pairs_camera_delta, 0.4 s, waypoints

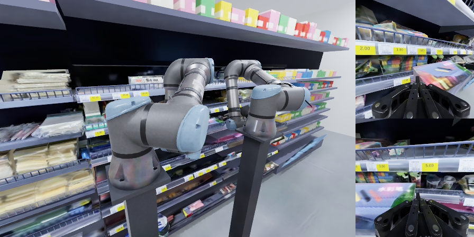R 359 8 1247, -56 27 79, 78 -14 60, 0. L 88 65 1057, -3 3 100, 98 -22 3, 0. Camera 732, 0 -95 -31

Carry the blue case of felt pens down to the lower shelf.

R: position x=-6 y=+35 z=+8 rotation rx=+1.4 ry=-0.3 rz=+1.5 | L: position x=+0 y=+33 z=+11 rotation rx=+2.0 ry=+0.9 rz=+0.9 grip=+1
